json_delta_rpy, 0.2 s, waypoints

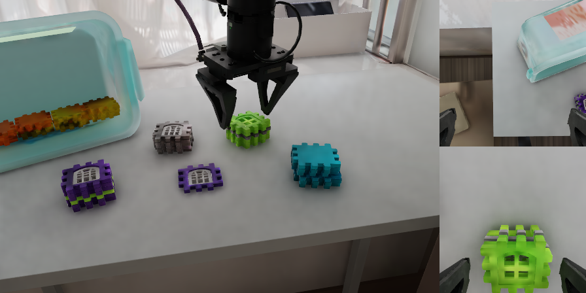R 342 -65 42, 9 3 -100, 44 -90 1, 69. L 272 363 313, 47 3 -88, 3 -100 -1, 90. Camera -101 6 251, 86 -6 -51, -9 -99 -4

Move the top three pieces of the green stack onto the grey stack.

{"right": {"position": {"x": -4.5, "y": -2.9, "z": -11.8}, "rotation": {"roll": -0.8, "pitch": 1.1, "yaw": 0.0}, "grip": 0.78}, "left": {"position": {"x": -0.1, "y": 0.0, "z": 0.1}}}
